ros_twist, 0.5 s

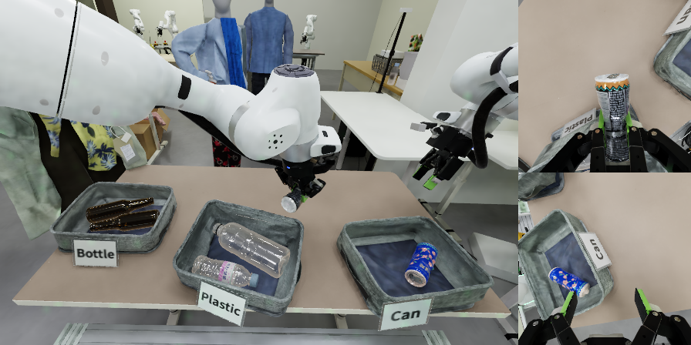R 496 -481 174, -16 42 -90, 90 -30 -30, 88. L 433 -112 171, 22 -18 -96, -64 -76 0, 27. Camera -37 5 575, 82 -1 -58, 1 -100 3

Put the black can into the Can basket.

right_twist: {linear: {x: 0.013, y: -0.038, z: 0.000}, angular: {x: 0.00, y: 0.00, z: 0.00}}
right_gripper: {position: 0.088}
left_twist: {linear: {x: -0.107, y: -0.282, z: -0.026}, angular: {x: 0.00, y: 0.00, z: -0.09}}
left_gripper: {position: 0.000}
